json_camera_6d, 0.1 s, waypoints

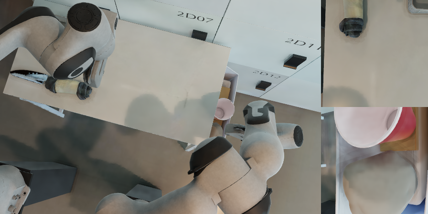R 294 112 1399, -54 7 84, 81 32 49, 75. L -159 -143 1027, 0 16 99, 25 -96 15, 76. Camera 1346, 0 -16 -99
{"right": {"position": [0.294, 0.112, 1.399], "rotation": [0.240, -0.944, 0.228, 0.808, 0.324, 0.493], "gripper": 0.075}, "left": {"position": [-0.159, -0.143, 1.027], "rotation": [-0.969, -0.244, 0.034, 0.246, -0.957, 0.154], "gripper": 0.076}}

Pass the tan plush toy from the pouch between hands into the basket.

{"right": {"position": [0.295, 0.110, 1.402], "rotation": [0.244, -0.944, 0.224, 0.800, 0.326, 0.503], "gripper": 0.078}, "left": {"position": [-0.159, -0.143, 1.029], "rotation": [-0.970, -0.238, 0.036, 0.241, -0.958, 0.156], "gripper": 0.078}}
